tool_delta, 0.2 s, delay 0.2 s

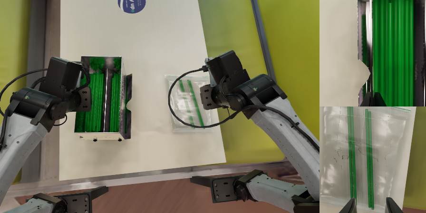R 189 648 224, -8 94 32, 97 0 24, 24. L -203 654 213, 0 92 40, 100 -1 1, 3. Camera 832, 5 96 27, 100 -5 0

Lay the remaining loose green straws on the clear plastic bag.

R502499496500499499501 L469510514504501497497
